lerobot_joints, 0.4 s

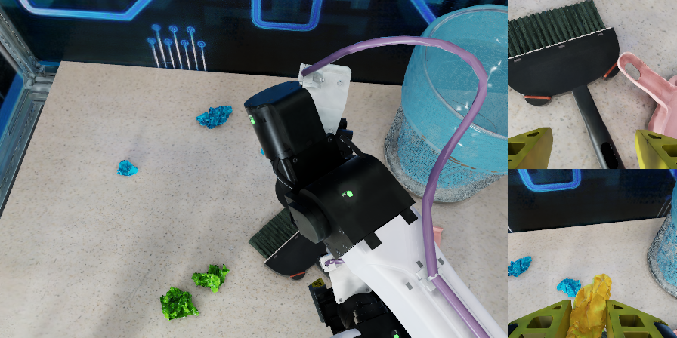R joints 38 119 123 -49 36 29, 483 -52 277, 80 -11 -58, -12 -99 3, 20. L joints -65 143 130 -67 -38 -89, 312 -126 88, 63 13 -77, 40 -90 17, 54. Camera 167 7 759, 44 3 -90, 9 -100 1
{"right_j1.pos": 38.1, "right_j2.pos": 119.5, "right_j3.pos": 122.9, "right_j4.pos": -49.0, "right_j5.pos": 36.4, "right_j6.pos": 28.8, "right_grip.pos": 21, "left_j1.pos": -65.1, "left_j2.pos": 142.6, "left_j3.pos": 130.5, "left_j4.pos": -66.6, "left_j5.pos": -38.4, "left_j6.pos": -89.1, "left_grip.pos": 58}

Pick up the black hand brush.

{"right_j1.pos": 38.1, "right_j2.pos": 119.5, "right_j3.pos": 122.9, "right_j4.pos": -49.2, "right_j5.pos": 36.3, "right_j6.pos": 28.8, "right_grip.pos": 17, "left_j1.pos": -63.9, "left_j2.pos": 146.5, "left_j3.pos": 131.1, "left_j4.pos": -64.7, "left_j5.pos": -37.6, "left_j6.pos": -87.8, "left_grip.pos": 57}
